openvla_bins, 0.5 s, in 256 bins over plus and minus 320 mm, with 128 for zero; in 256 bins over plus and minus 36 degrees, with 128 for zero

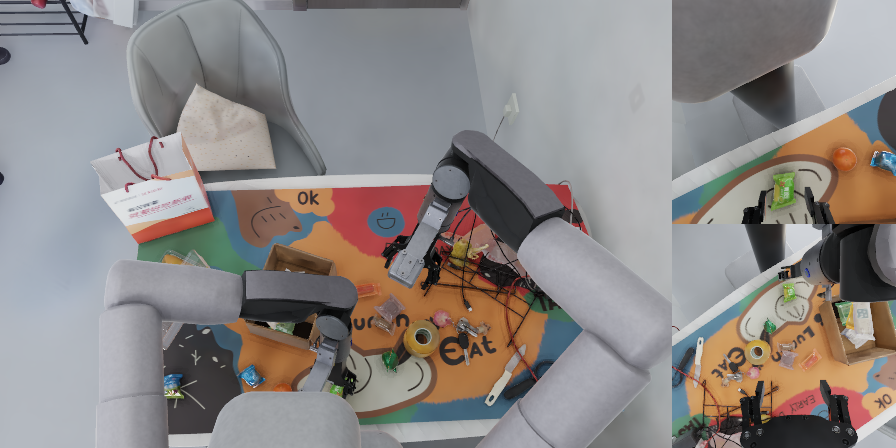R 133 89 988, -19 65 73, -85 -49 21, 70. L -8 335 1086, -4 71 70, -92 -29 25, 49. Camera 1237, 1 -42 -91

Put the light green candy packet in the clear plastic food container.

128 128 128 128 128 128 255 131 128 137 128 126 127 179
